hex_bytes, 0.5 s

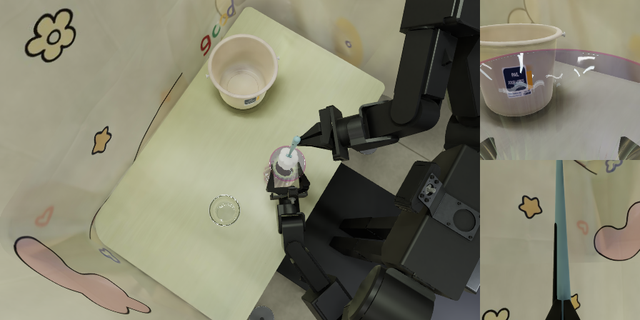R 122 699 174, -84 54 -8, 9 -1 -100, 1. L 133 996 174, -7 3 100, 100 -1 7, 74. Camera 1167, 0 98 19, 100 0 0

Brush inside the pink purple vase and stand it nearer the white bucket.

809806802800800800FFF7F27FD7FA800800800A93
